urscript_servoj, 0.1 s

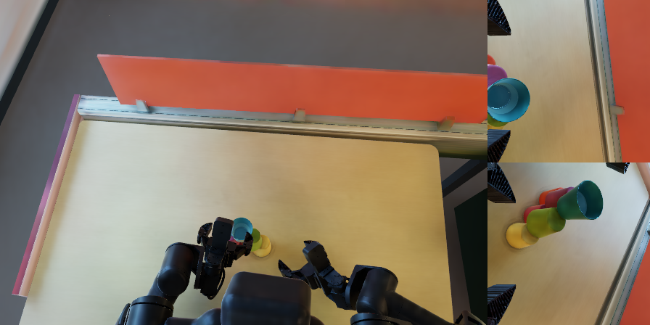R joints 12 -69 29 -149 -61 38 -30, 281 -107 250, 54 45 -71, 64 -77 0, 95. L joints 9 20 -14 -151 85 73 81, 326 95 318, 70 -12 -71, -18 -98 0, 105. Camera 16 43 1495, 41 2 -91, 7 -100 1
servoj([0.2092, -1.1985, 0.5001, -2.6052, -1.0612, 0.6546, -0.5190]) # right
rq_move(25) # right
servoj([0.1604, 0.3449, -0.2487, -2.6320, 1.4794, 1.2820, 1.4062]) # left
rq_move(1) # left

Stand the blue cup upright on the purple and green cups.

rq_move(26) # right
servoj([0.1418, 0.4023, -0.2567, -2.6426, 1.5422, 1.2296, 1.4477]) # left
